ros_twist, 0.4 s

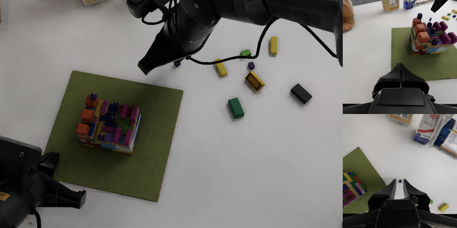R 390 -98 47, 26 14 -96, 45 -89 0, 18. L 272 132 13, 62 -40 -68, -54 -84 0, 0. Camera 8 -3 688, 39 -9 -92, -27 -96 -2

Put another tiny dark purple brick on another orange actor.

right_twist: {linear: {x: 0.000, y: 0.001, z: -0.003}, angular: {x: -0.15, y: 0.31, z: 0.00}}
right_gripper: {position: 0.019}
left_twist: {linear: {x: 0.000, y: 0.000, z: 0.000}, angular: {x: 0.00, y: 0.00, z: 0.00}}
left_gripper: {position: 0.000}
